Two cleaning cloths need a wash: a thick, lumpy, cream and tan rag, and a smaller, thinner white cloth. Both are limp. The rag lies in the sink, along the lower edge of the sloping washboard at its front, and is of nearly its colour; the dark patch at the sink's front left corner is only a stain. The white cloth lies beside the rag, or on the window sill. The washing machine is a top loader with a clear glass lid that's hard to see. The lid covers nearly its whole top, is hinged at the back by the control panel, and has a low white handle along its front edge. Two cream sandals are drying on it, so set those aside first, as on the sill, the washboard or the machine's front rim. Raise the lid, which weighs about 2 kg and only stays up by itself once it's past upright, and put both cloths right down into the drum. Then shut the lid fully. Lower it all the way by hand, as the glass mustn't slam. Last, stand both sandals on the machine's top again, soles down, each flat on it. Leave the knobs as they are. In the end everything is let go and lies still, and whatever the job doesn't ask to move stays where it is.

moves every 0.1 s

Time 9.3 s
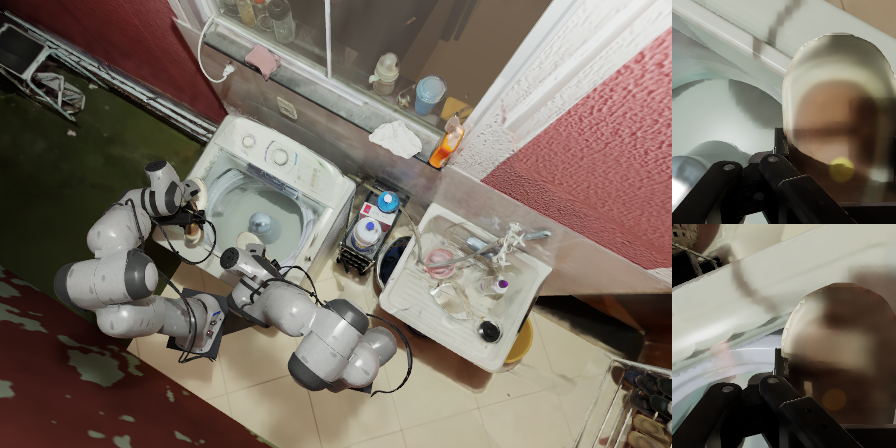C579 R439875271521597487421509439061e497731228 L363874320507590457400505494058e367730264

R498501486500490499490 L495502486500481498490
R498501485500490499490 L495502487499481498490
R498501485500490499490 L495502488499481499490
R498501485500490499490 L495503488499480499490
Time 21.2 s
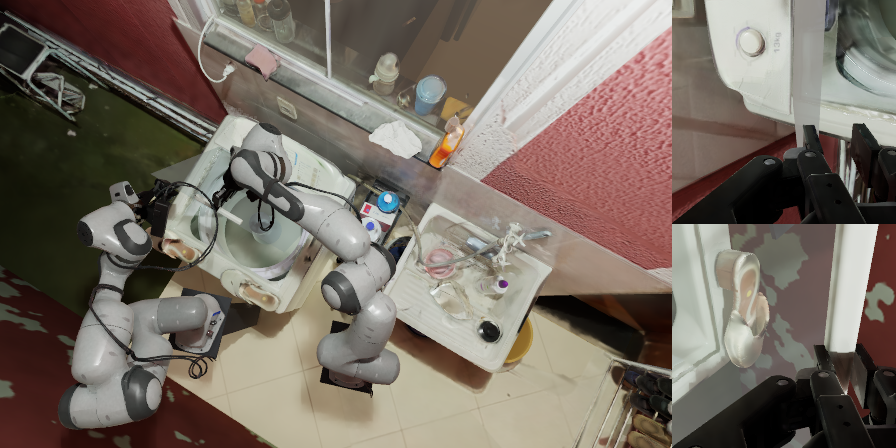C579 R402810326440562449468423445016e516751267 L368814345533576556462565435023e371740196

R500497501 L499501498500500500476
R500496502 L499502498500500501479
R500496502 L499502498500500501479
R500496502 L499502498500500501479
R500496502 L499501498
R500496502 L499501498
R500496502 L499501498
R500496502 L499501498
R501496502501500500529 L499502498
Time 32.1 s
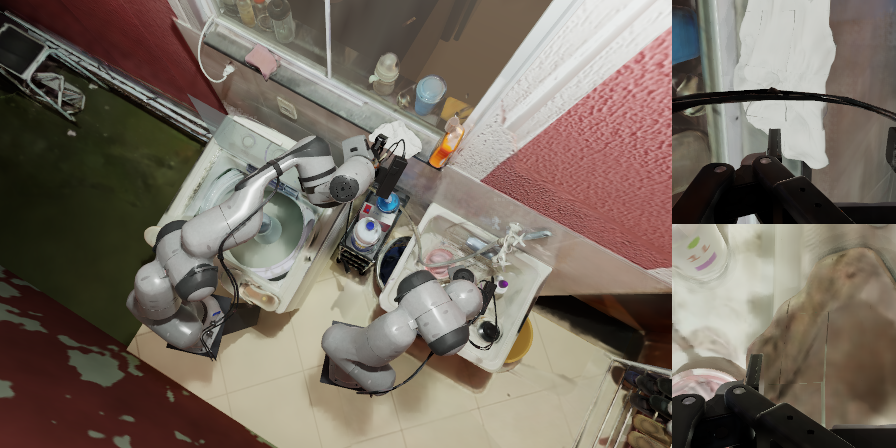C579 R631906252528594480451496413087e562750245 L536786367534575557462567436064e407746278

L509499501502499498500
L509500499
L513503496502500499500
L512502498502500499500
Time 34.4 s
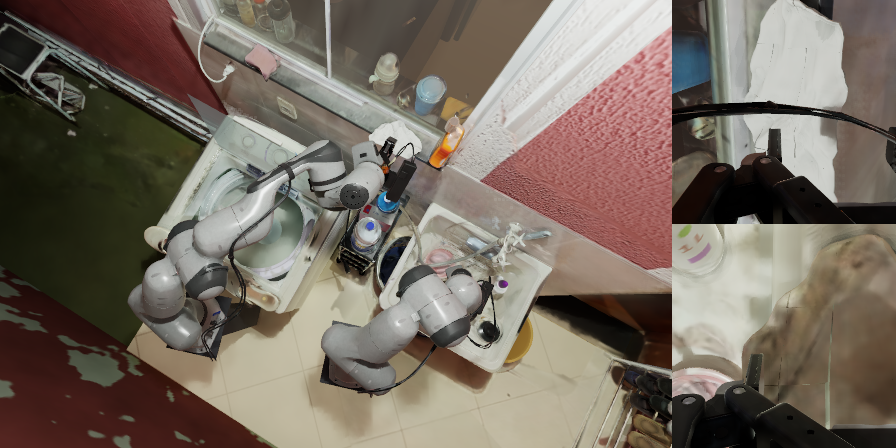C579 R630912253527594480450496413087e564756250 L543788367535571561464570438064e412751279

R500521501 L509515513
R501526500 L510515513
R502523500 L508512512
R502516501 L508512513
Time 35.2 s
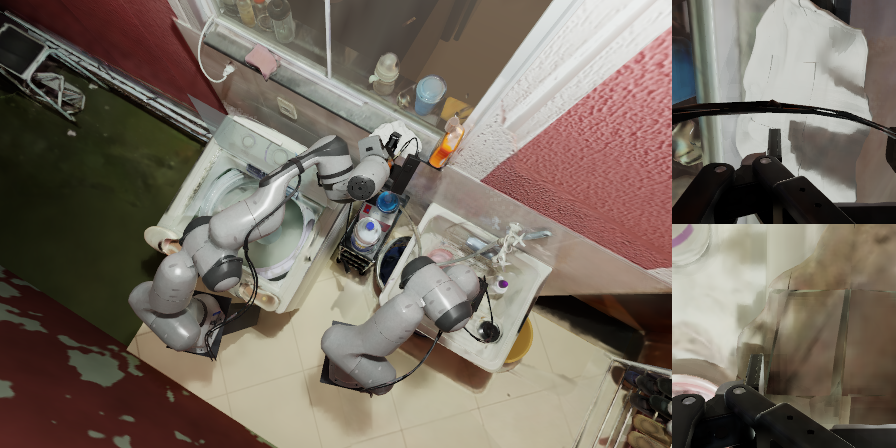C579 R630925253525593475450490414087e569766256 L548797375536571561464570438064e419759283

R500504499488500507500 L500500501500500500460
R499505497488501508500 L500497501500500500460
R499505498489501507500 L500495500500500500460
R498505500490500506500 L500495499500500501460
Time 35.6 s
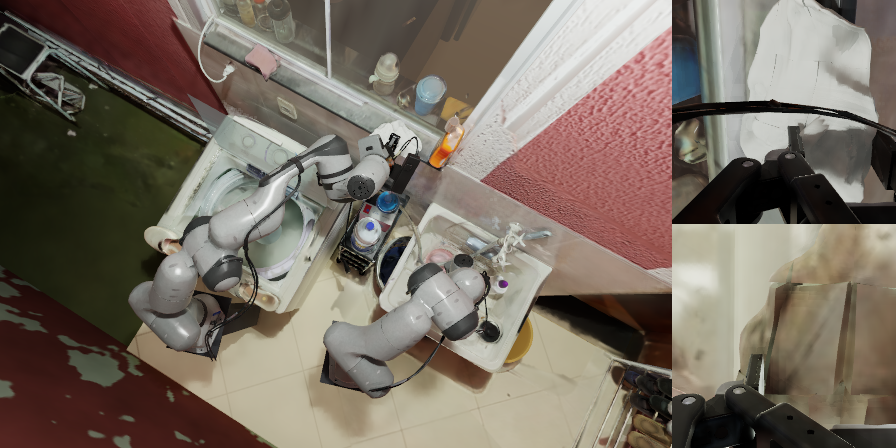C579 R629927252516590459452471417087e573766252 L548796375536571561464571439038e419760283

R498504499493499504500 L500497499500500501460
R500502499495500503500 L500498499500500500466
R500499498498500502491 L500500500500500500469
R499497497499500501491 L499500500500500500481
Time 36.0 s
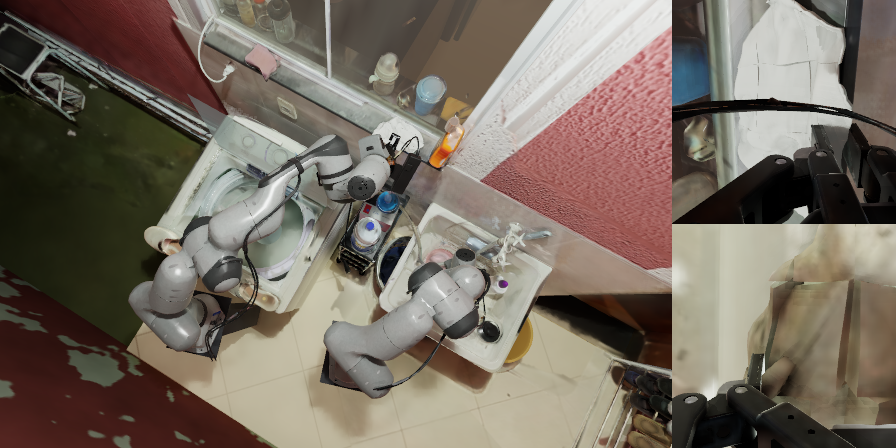C579 R629927251513588454453464419082e573768252 L548794375536570561465571439013e419759283

R498495498502500499478 L499504500499500501486
R497493498505500497486 L499506500499500501489
R498491498507500495460 L498499498499500501490
R496493498508499495460 L497493497499500501490
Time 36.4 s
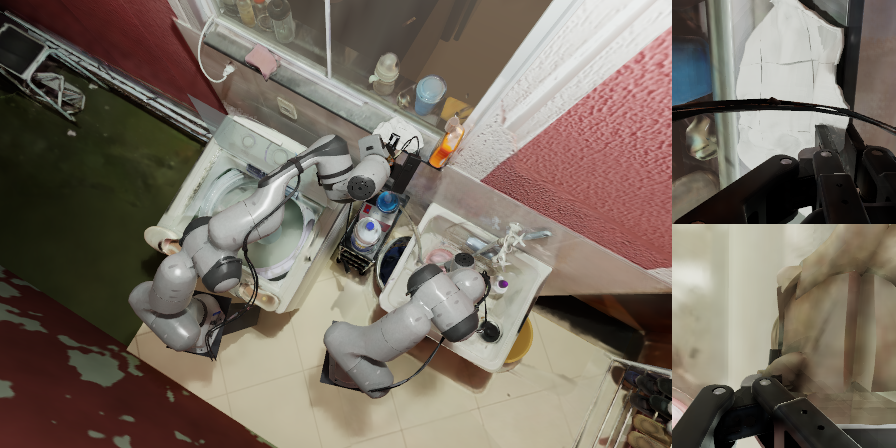C579 R629924251516590461452473417067e572765251 L548793375536570561464571439010e418759283

R497495499507499496460 L495481494
R498495499507500496460 L495472491
R499497498504500497460 L495470490
R498499498502500499460 L495477491
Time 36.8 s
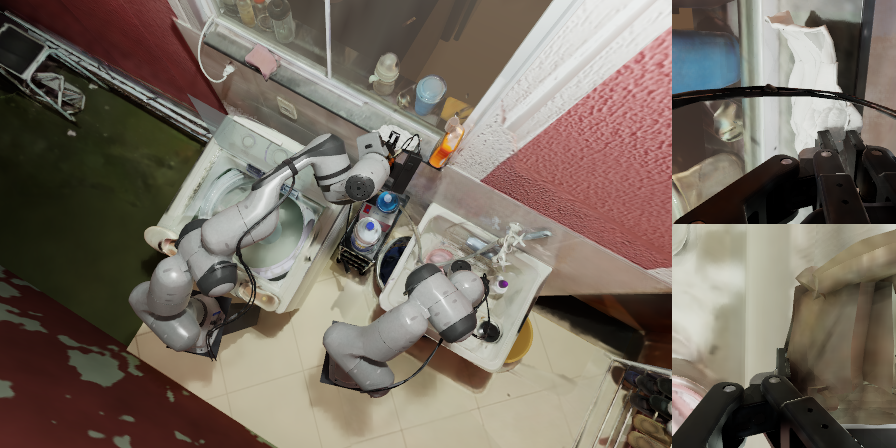C579 R629923252521593468451482415060e570762251 L546782371535571561464571439010e417755280

R498500498500500500460 L496484493
R499500498500500500460 L497492496
R498500498500500500460 L498493496
R498500498 L498493495
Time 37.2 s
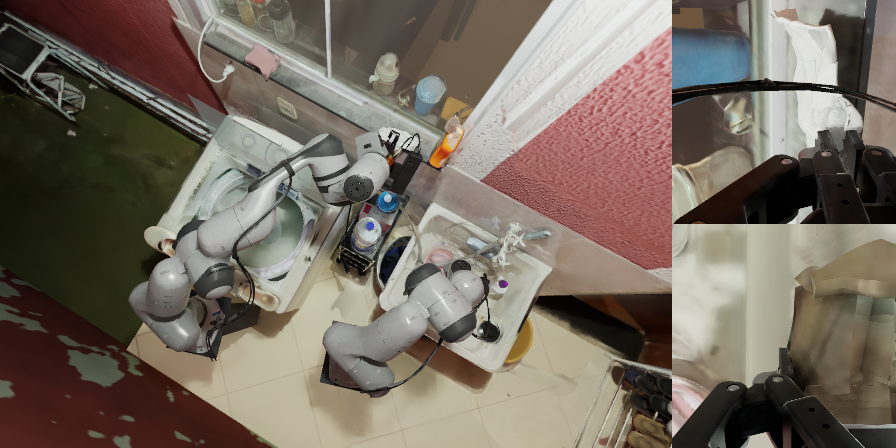C579 R629923252521593468451482415056e570762251 L545778370535571561464571439010e416753279

R498500498500500500460 L497491495
R498501499500500500460 L497492495
R498501499500500500460 L498495496
R498501499500500500460 L498496496
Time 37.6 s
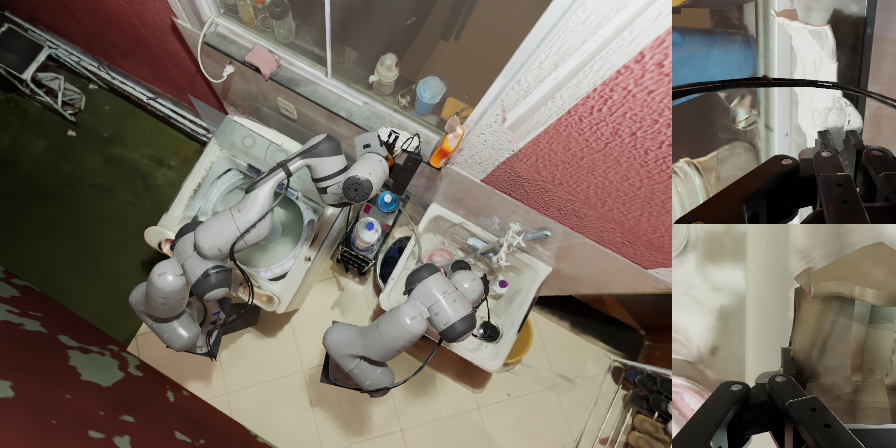C579 R629923252521593468451482415055e570762251 L544775368535571561464571439010e415752278

R498500499 L497495496
R498500499 L497494496
R498500499 L498497498
hold
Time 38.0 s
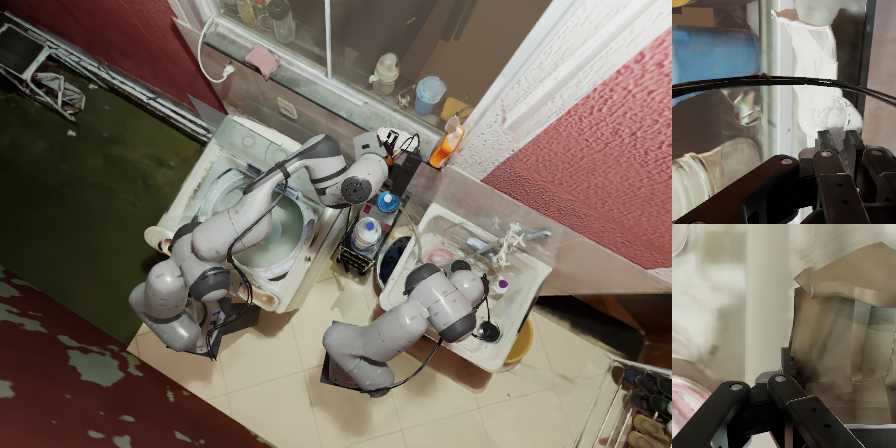C579 R629923252521593469451482415055e570762251 L543773367535571561464571439010e414751277

hold
hold
hold
hold
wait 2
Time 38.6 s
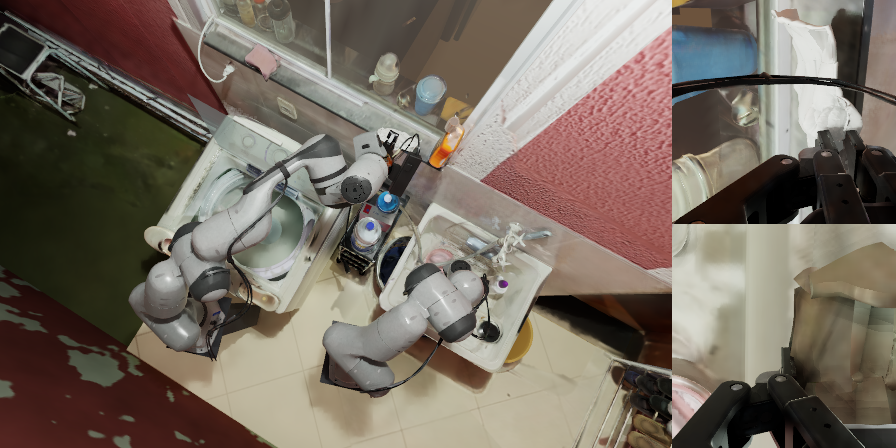C579 R628923251521593469451482415054e570762251 L543773367535571561464570439010e414750277

R499497498 L492489494498500500490
R498494497 L483478489497499501491
R498492497 L476471486496499502490
R496477494 L473468482496498503491
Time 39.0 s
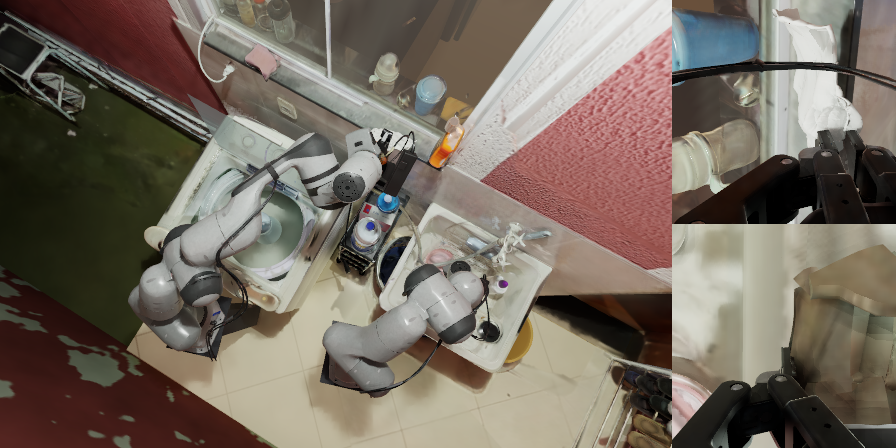C579 R628920251521593469450482415054e568759249 L537764363533574558464567435010e410746274

R494464491 L472467481495498502491
R490451490 L465464481494498502491
R488450491 L463465481494499503491
R487463496 L465476486495499503491
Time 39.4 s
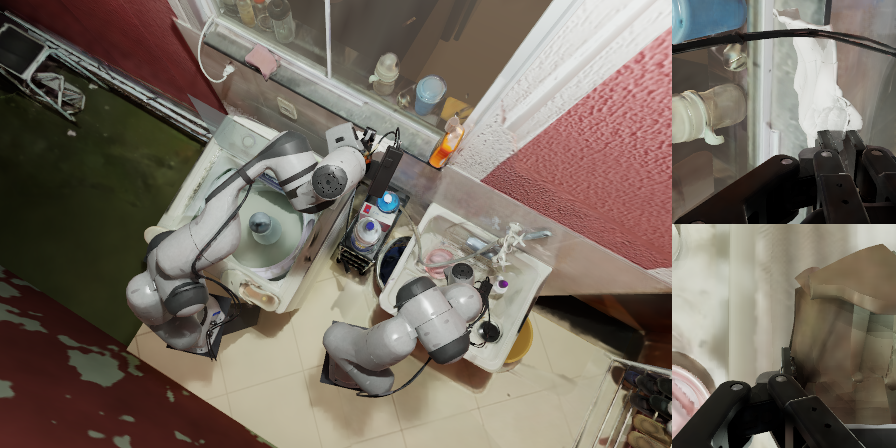C579 R624903247521593469450483415054e560746240 L523749355529580553463560429010e403739269

R487474501501500502490 L470484488495498502491
R488482504 L471488489495498501491
R488481504501501503490 L468491491495499502491
R486479505501502503490 L465494491496499502491
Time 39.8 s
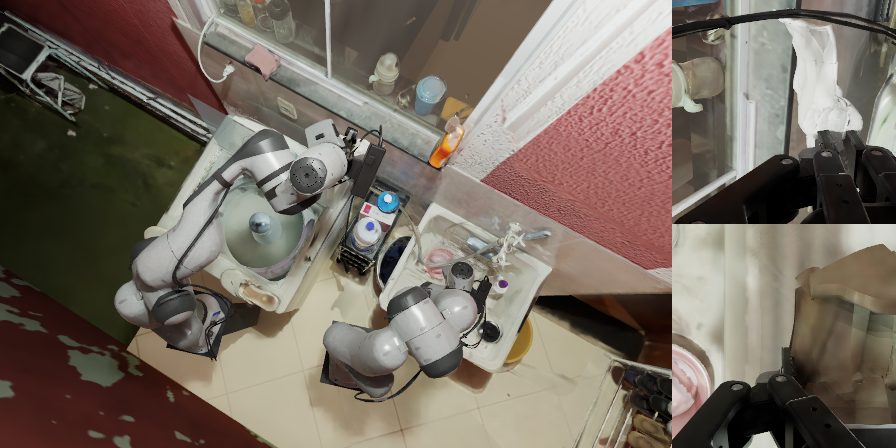C579 R618895249518594470450482415054e553739234 L510744351526584548463554425010e396735264

R485480506501502503490 L464497492495498502491
R486481506500501503490 L464500493495498502491
R485482505501501503490 L464503495495498502491
R486482505501501503490 L465505496496498502491
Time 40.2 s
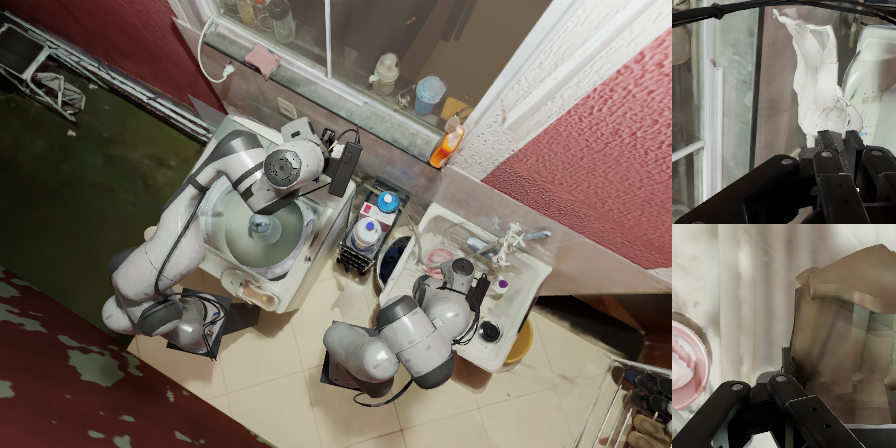C579 R612888251514595471449481416054e546734228 L495744348522588542464548420010e389731257

R485481505501501503490 L464506496496498502491
R485481505501501503490 L464505495496498502491
R485481506501501503490 L463506496495498502491
R485482505501501503490 L464507496495498501491
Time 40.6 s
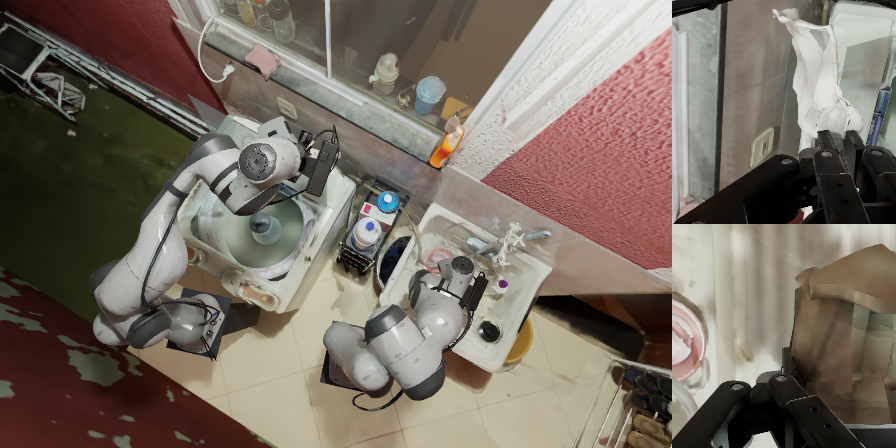C579 R606881253510595472448481417054e539731223 L481746347518591537464541416010e382728250

R484482506501501503490 L464507496495499501491
R484482506501501503490 L464506496496499502491
R483482504501501503490 L464507496496498502491
R483482504501501503490 L465508496496498502491
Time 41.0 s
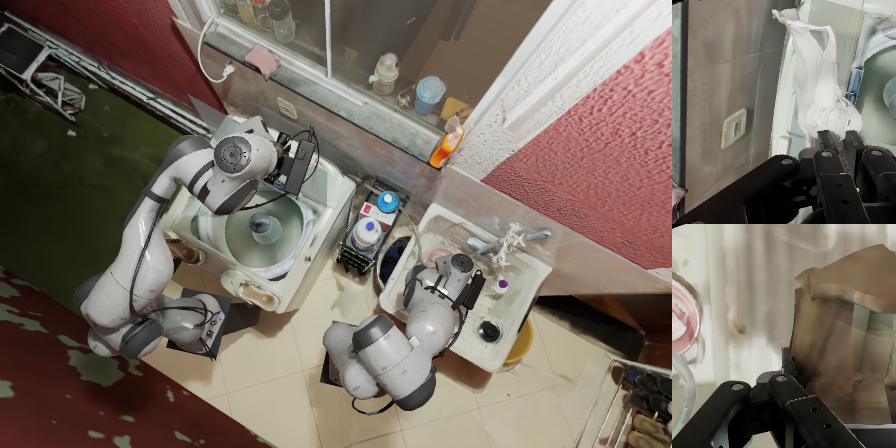C579 R600874255506596473448480417054e532728218 L467749345515594531465534413010e377727243

R483483505 L464509496495498501491
R483483505500501502490 L464510495495498501491
R482484504 L465511495495498502491
R482483503499501501490 L466513495495498502491
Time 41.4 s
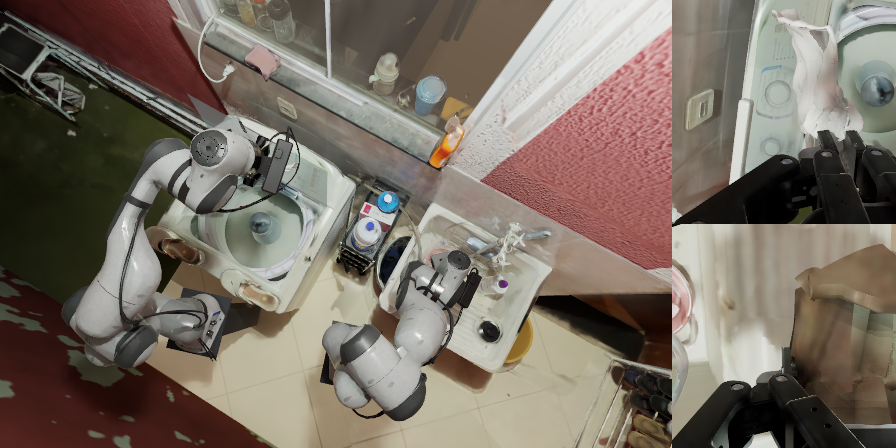C579 R593868257503596472447478418054e526727213 L452753343511596524466527410010e373726238

R482484503 L467514496495498502491
R482484503499501501490 L467515495495498501491
R482485503499501501490 L468517494495498501491
R481485503498501501490 L469519494495498502491
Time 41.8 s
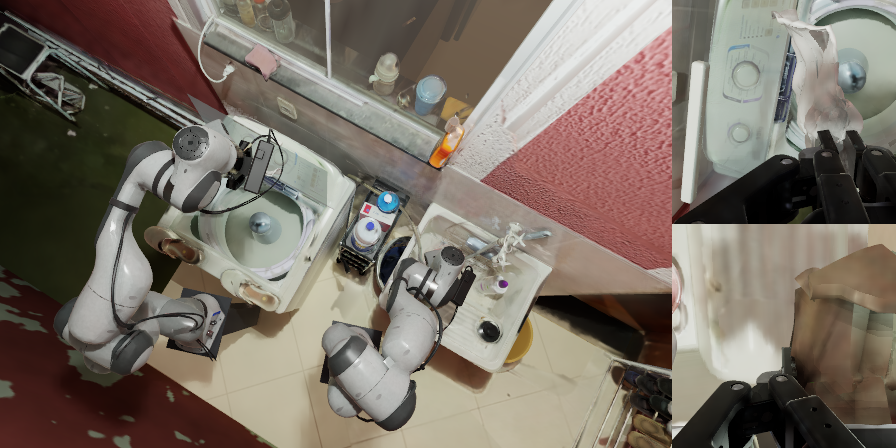C579 R586862258502596471446476419054e520726208 L439760341508598517468519407010e370727233

R480485503 L470521495495498502491
R480486503499501501490 L472522495495498502491
R480486503 L473523494496498501491
R479487503499501501490 L474524494496498502491
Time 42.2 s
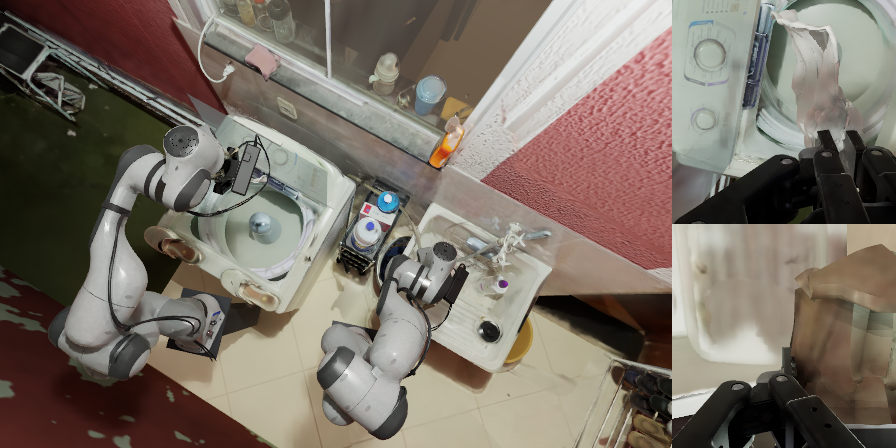C579 R578857259501595469446474420054e515726203 L428769339504599510469510405010e368727230

R479488504499501500490 L476527494496498502491
R479489504498501500490 L477528495495498502491
R478490505 L478529495495498501491
R478490505499501501490 L479528495496498501491
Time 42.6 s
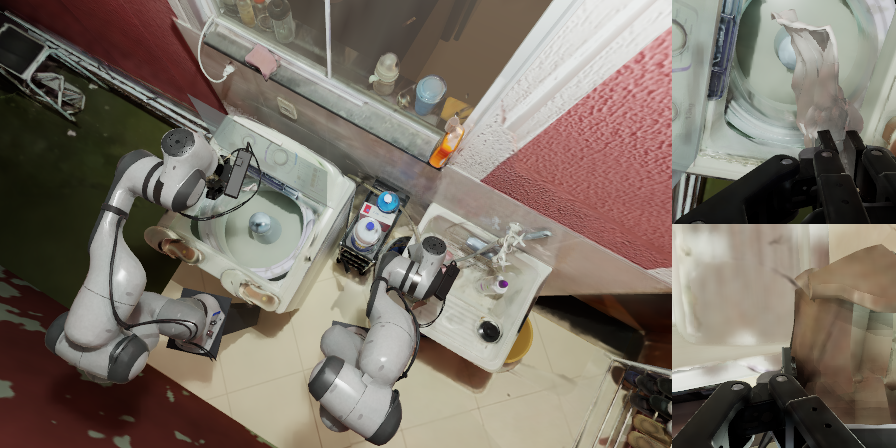C579 R570853261501594467445473421054e511727199 L419781336501600502471502404010e367727227

R478490505 L482530495496498501491
R478491505 L483531495496498502491
R477493506 L484532495496498502491
R477493506499500501490 L484532496497498502491
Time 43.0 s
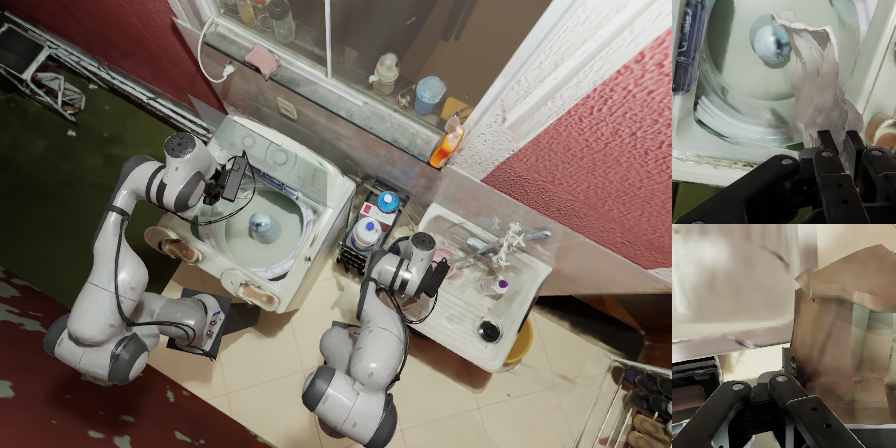C579 R561850263500594466445472422054e508728195 L412794334498600495474495404010e367728226

R478494506 L486533495497498501491
R478494507 L487533495497498501491
R478495507 L488533495496498501491
R477495507499501500490 L488533495496498502491
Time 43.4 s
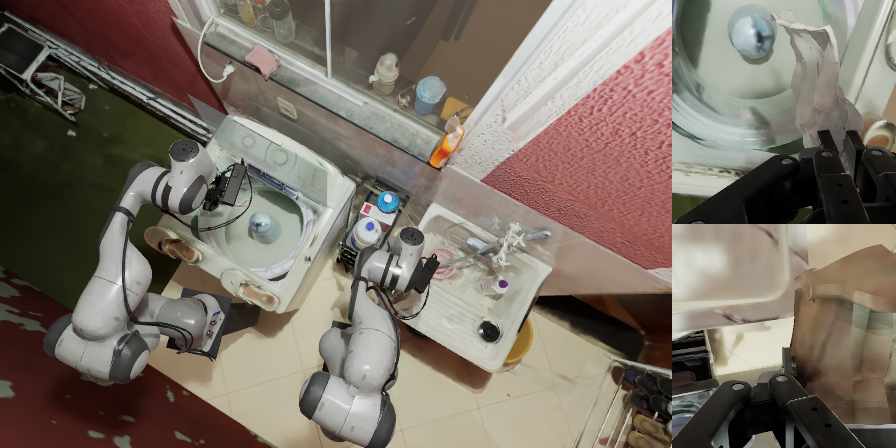C579 R552848266499594465444471422053e507728193 L407807331496599489476488404010e367727227

R477496507 L488534496496498502491
R478496508 L488534496497498502491
R478495508 L488533496497498501491
R478495507499500501490 L488533496496499501491
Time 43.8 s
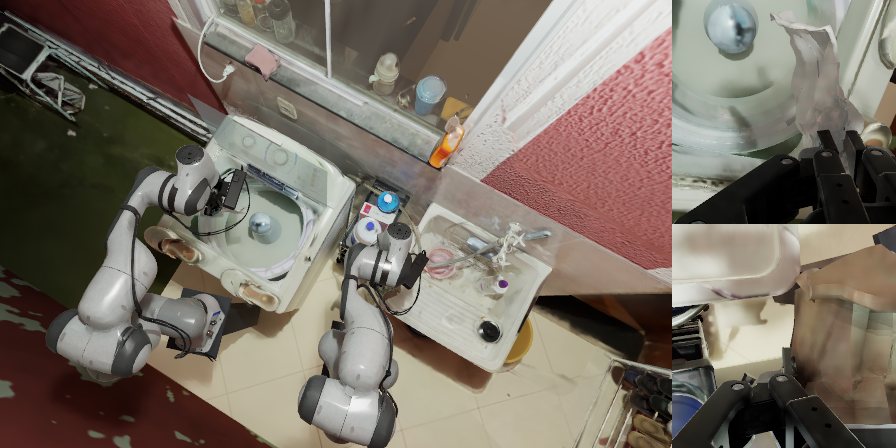C579 R543847269499593464444470423053e507728193 L403821329494598483479482404010e368727230

R477495507 L488534496496499502491
R478496507 L488534497496498502491
R478496508 L488533496497498502491
R477496508499500501490 L488533496497498502491
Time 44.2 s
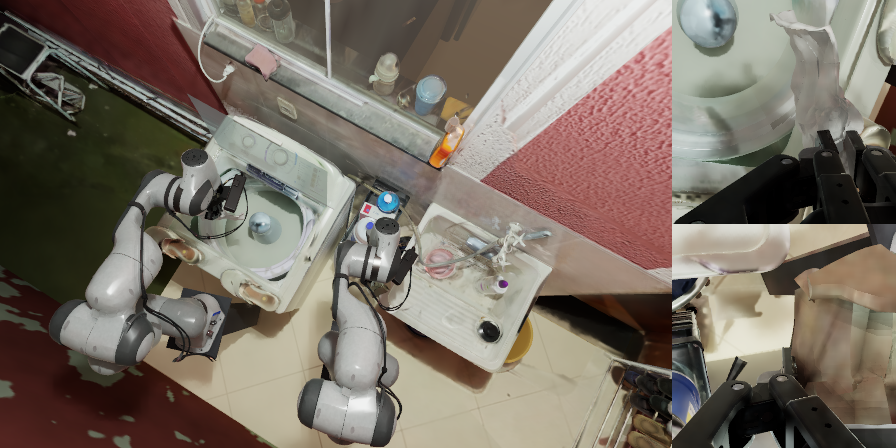C579 R534846271499593464444469423053e507728192 L398835327491597476481475405010e370726236

R477496508 L489534496496498502491
R477497508 L490535496496498502491
R478497508 L490534497496498502491
R477497507499500501490 L490534497497498502491
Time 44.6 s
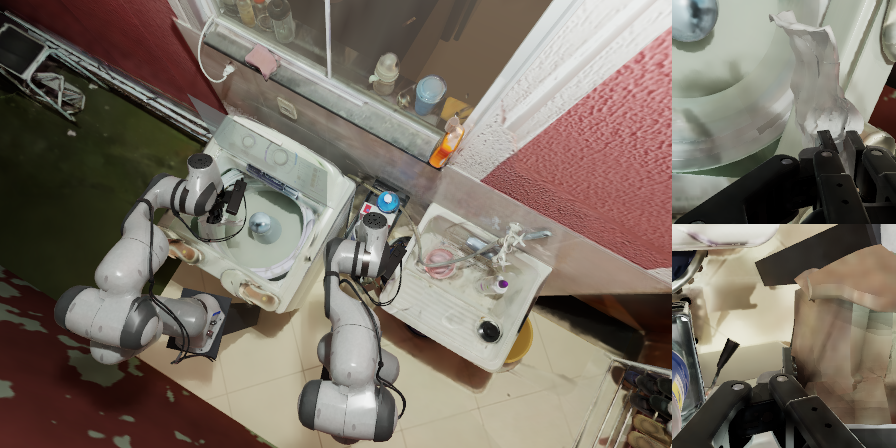C579 R525845274498593463444468423053e507728194 L395849324489595470484468407010e372726245

R477498507 L491534497497498502491
R477498508 L491535497496498502491
R477498508499500500490 L492535497498499501491
R477498508 L492535499
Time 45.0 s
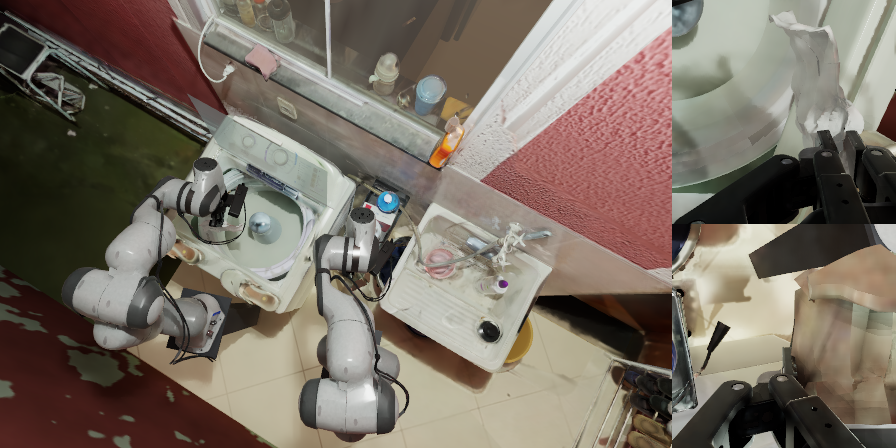C579 R516845277498592462445467424053e508728196 L392864323488593465486464408010e374728255

R477500508 L493535497
R478500508499501501490 L493535497
R477500508 L494536499
R477500509 L494536499
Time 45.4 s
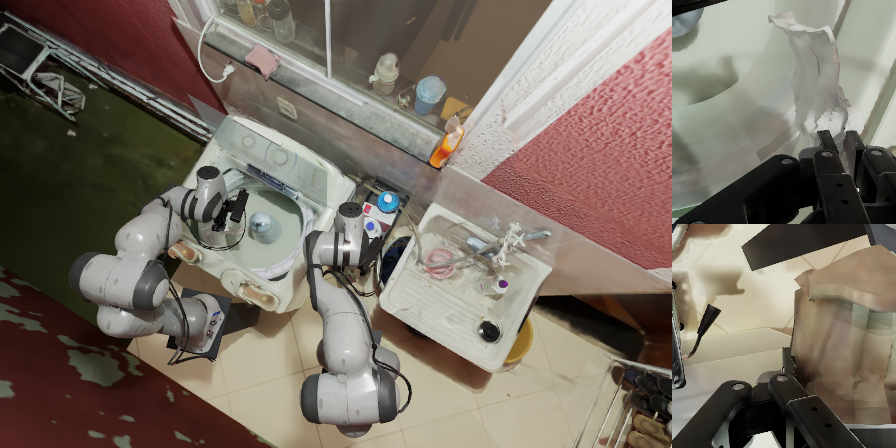C579 R508845280497592460444466425053e508727200 L390878322488593465486464408010e375730265

R477500508 L495536498
R478501508 L496535498
R478502508 L496536499
R477502509 L496536500
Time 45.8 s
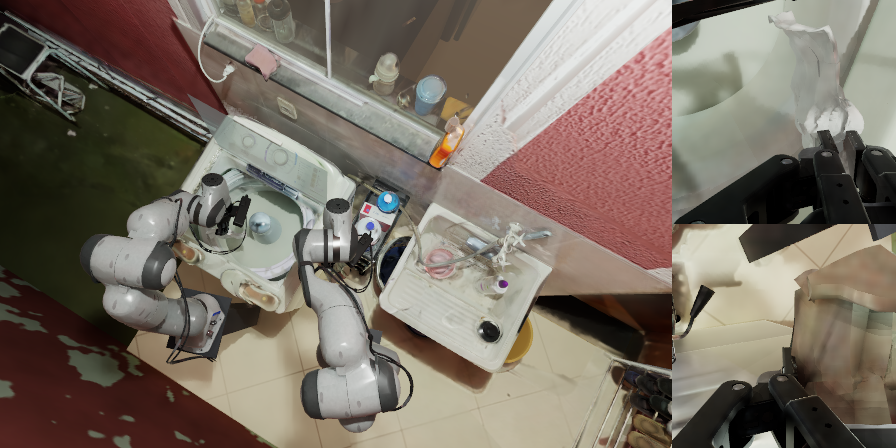C579 R499846283497592460444466425053e509727204 L389893320488593465486464408010e377735277

R477502508499500501490 L496536500
R477502508 L497535500e512519530
R478503508 L497535499e513521529
R477503509 L498535499
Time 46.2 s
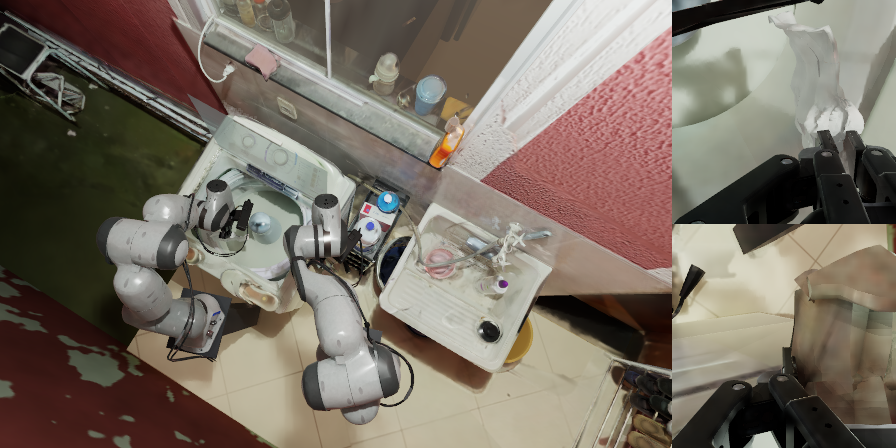C579 R490848286497591459444465425053e509727210 L388908320488593465486464408010e380743289

R477503508 L497536500
R478503508499500500490 L495536501
R478504508 L497536500
R478504509 L497535500
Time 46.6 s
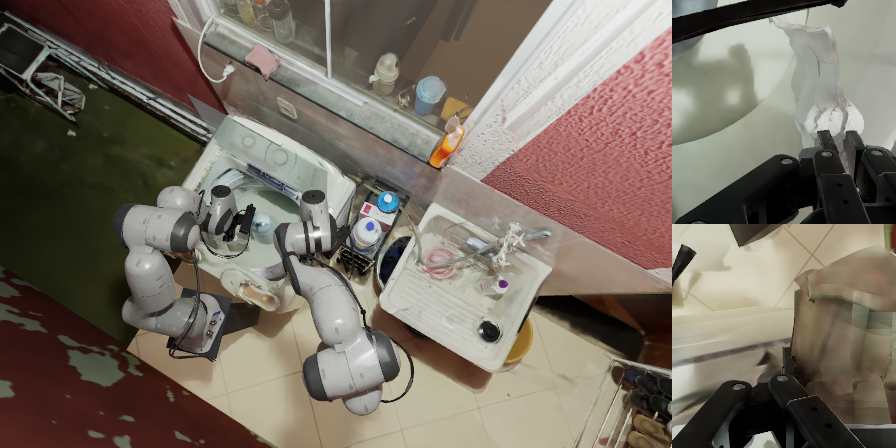C579 R481850289497591459444464425053e509727217 L387923319489593465486464408010e383754300

R478504508 L496535500
R478503508 L496535500
R478503508499501500490 L496536500
R478504509 L496536500
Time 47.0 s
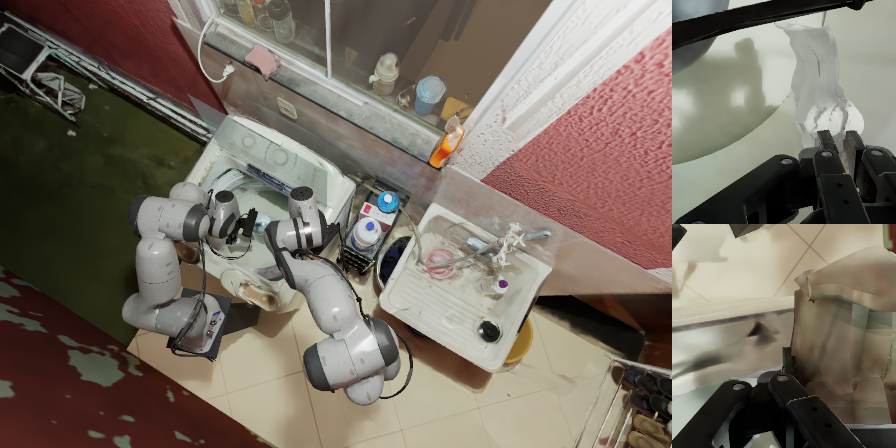C579 R472852292496591458443463426053e509728223 L386937318489593465486464408010e385767309

R481504508 L496533500
R483502507 L497527501
R487501505 L497520501
R493500503 L497510502
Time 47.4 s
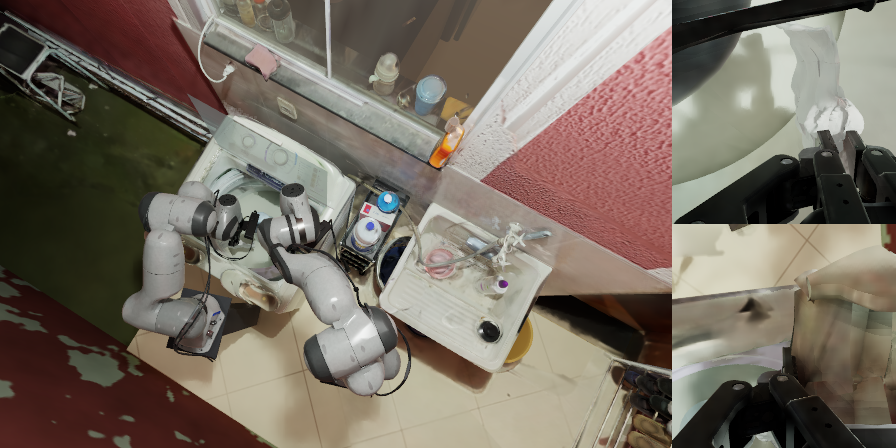C579 R466853294496590458443463426053e509729228 L386948317489593465486464408010e386777314

R494501503 L497509501
R493500503 L497510501
R492500504 L497512500
R494500503 L497510501
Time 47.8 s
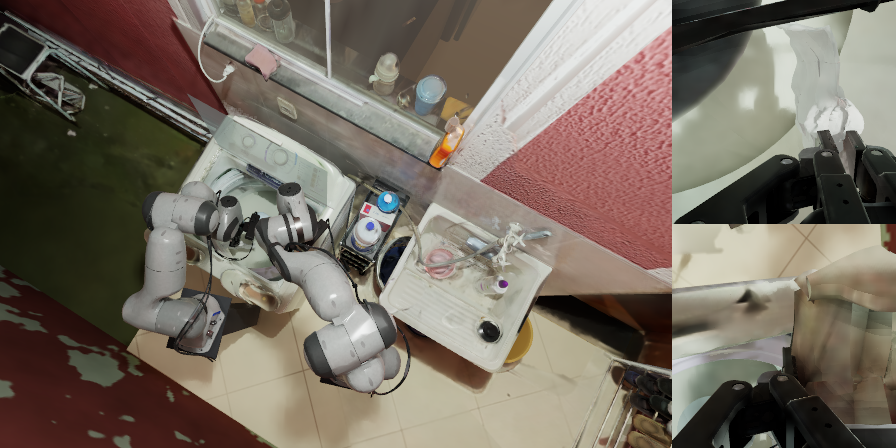C579 R464854295496590458443463426053e509730230 L386952317489593465486464408010e387781316

R495500503 L497507501
R495500502 L497507501
R495500502 L497508500
R495500502 L497508501
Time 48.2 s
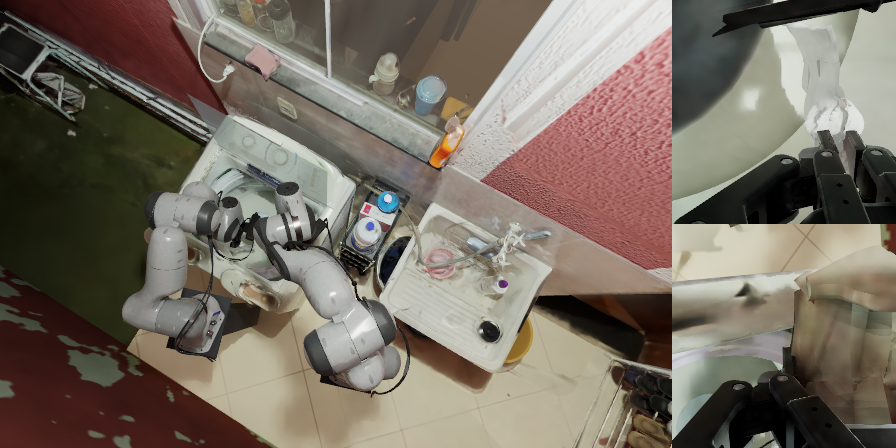C579 R462854296496590458443463426053e509730231 L386955317489593465486464408010e387783316

R496500502 L497504502
R498500502 L497501502
L498499501
L497499500
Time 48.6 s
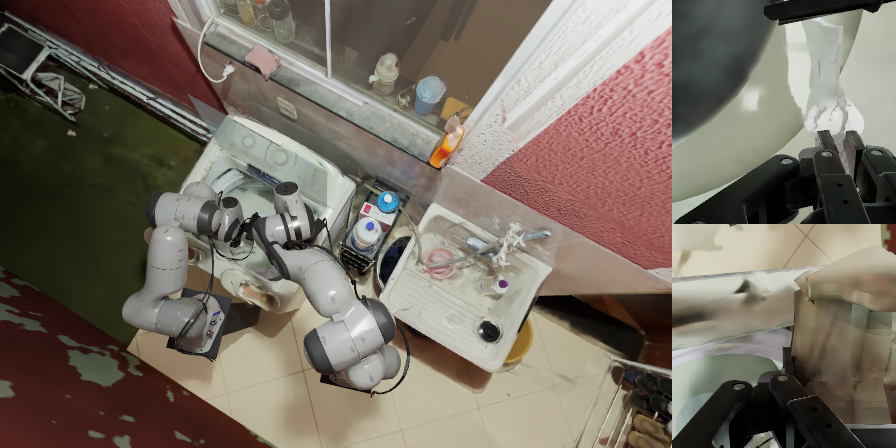C579 R461854296496591458443463426053e509730232 L386956317489593465486464408010e387784317

L497499500
L498499501
hold
hold
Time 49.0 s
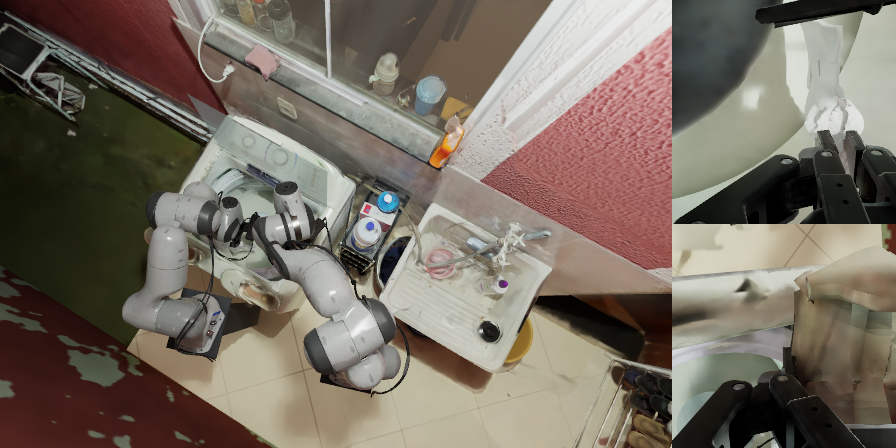C579 R461854296496591458443463426053e509730232 L385955318488593466486464408010e387784317

hold
hold
hold
hold
L500500500499500500531
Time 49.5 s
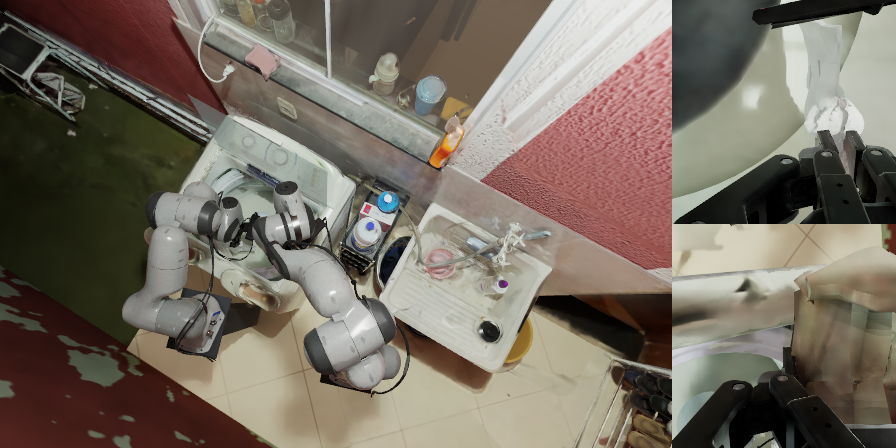C579 R461854296496591458443463426053e509730232 L385955317488593466486464408011e387784317

L500500500499500500531
L500500500500500500529
L501500500500500500520
L501493500500500500511
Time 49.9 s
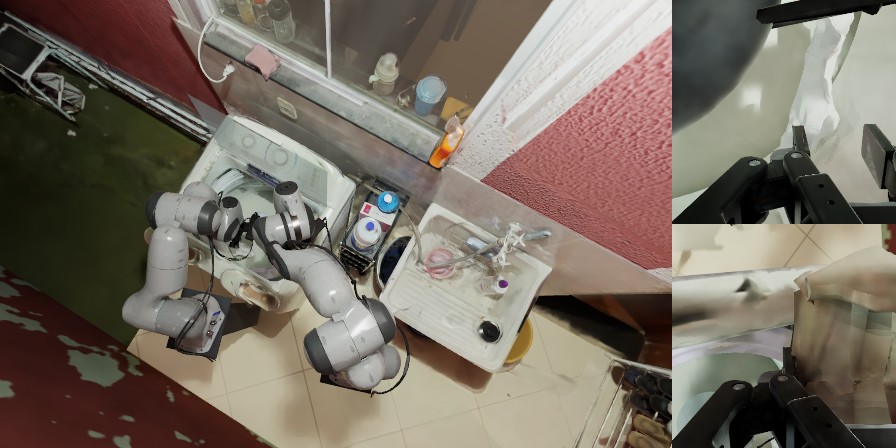C579 R461854296496591458443463426053e509730232 L385955318488593465486464408039e387783316

L501487501
L501474500
L502467500
L502463500
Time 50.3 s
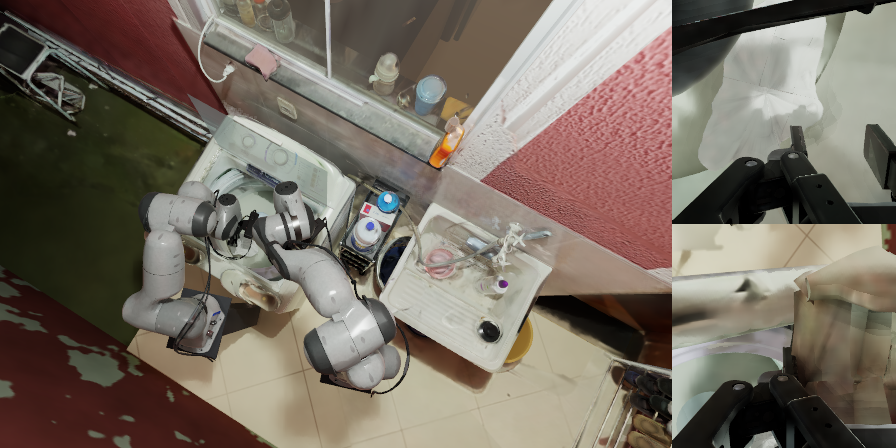C579 R461854296496591458443463426053e509730232 L385944318488593466486464408040e386774313

L502464500
L502466500
L503466500
L503465500
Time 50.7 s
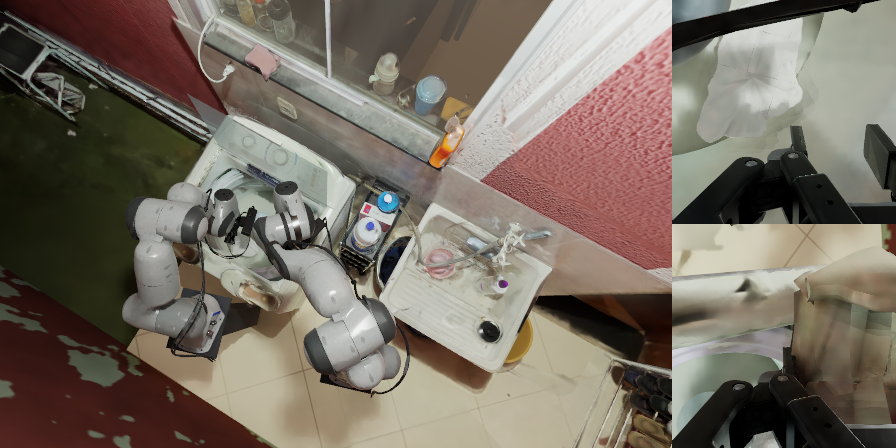C579 R461854296496591458444463426052e509730232 L386930319488593466486464408040e385761305

L502465500
L502466500
L502466500
L503466500
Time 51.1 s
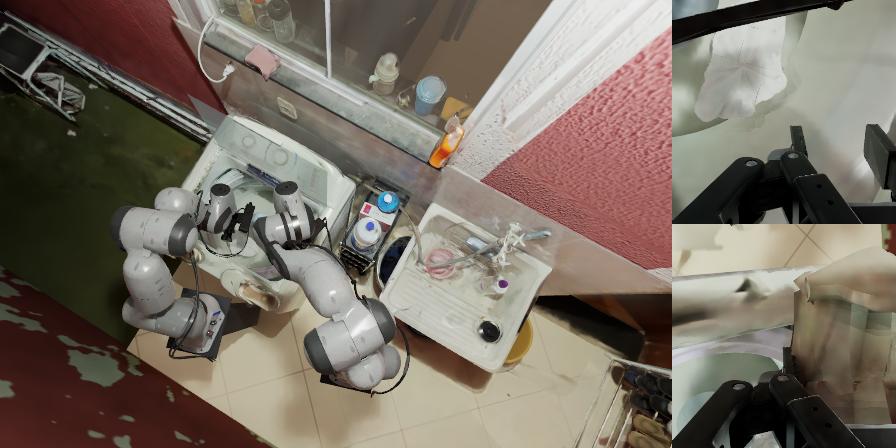C579 R461854296496591458444463426052e509730232 L387916320487593466486464408040e382749296

L503465500
L503465500
L502465500
L502466500
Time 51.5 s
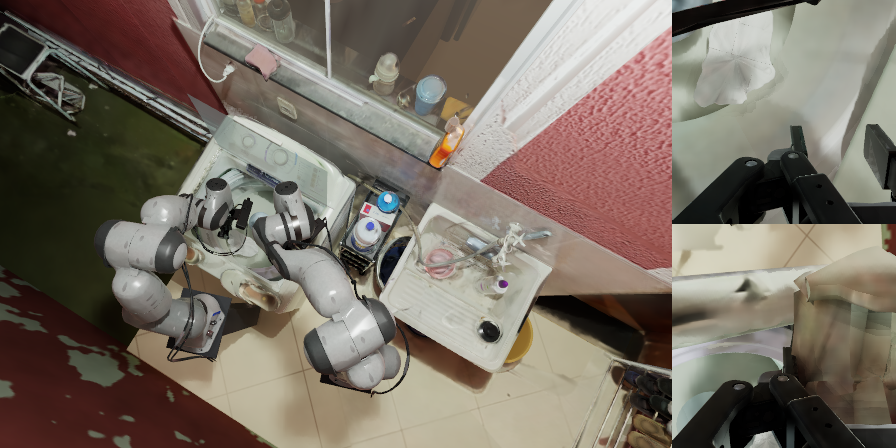C579 R461854296496591458444463426052e509730232 L388901321487593466486464408040e379740284

L502466500
L503466501
L502466501
L502466502
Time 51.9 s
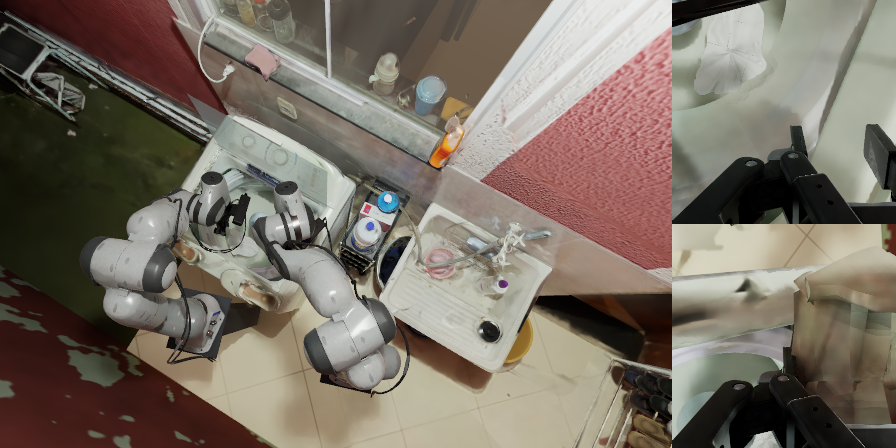C579 R461854296496591458444463426052e509730232 L388887322487593466486464408040e377733272

L501466503
L501466505
L501466506
L501467507500501499510
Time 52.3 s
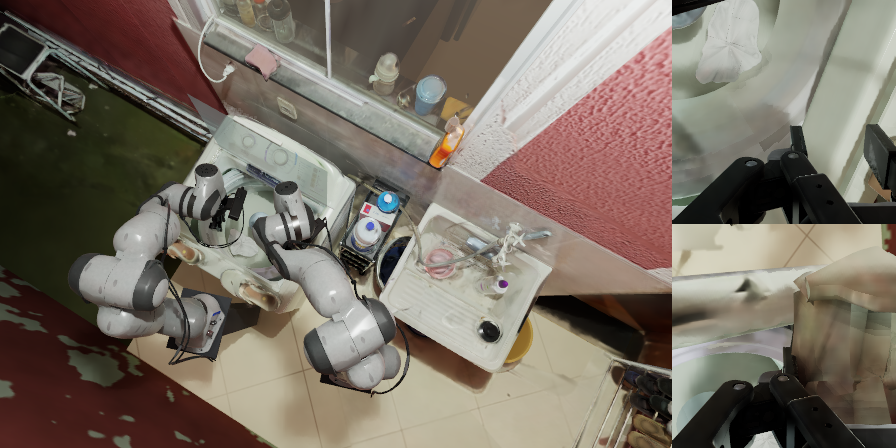C579 R461854296496591458444463426052e509730232 L388873324488593466486465408041e374729262

L500467508500501499510
L499467509501502499508
L499467510501503498500
L498467511502504498500
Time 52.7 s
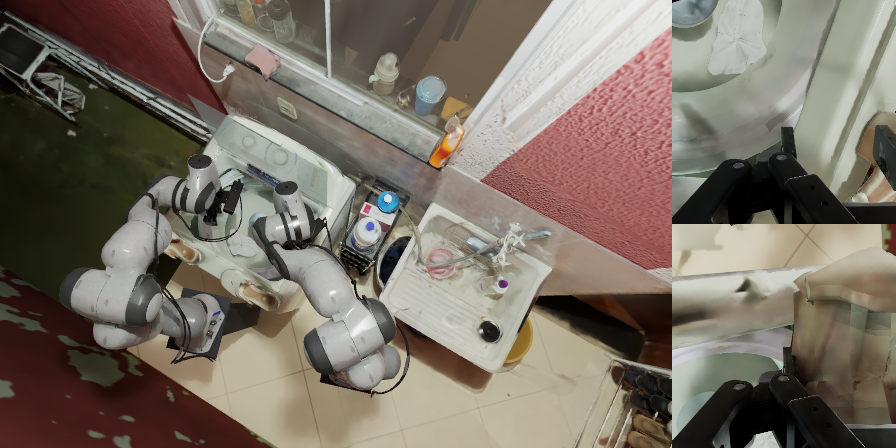C579 R461854296496591458444463426052e509730232 L388859329488594469482467407051e372727254

L497468512502503498500
L497469513502503498500
L497470514501503499500
L497469515501503499500
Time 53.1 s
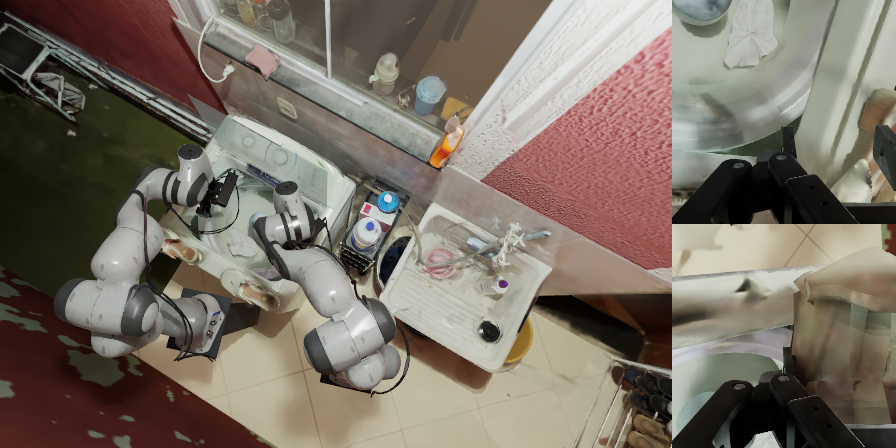C579 R461854296496591458444463426052e509730232 L387846334489595472477470407051e370727248

L497469515502504498500
L496469514502504498500
L496469513502503498500
L497469515501503499500
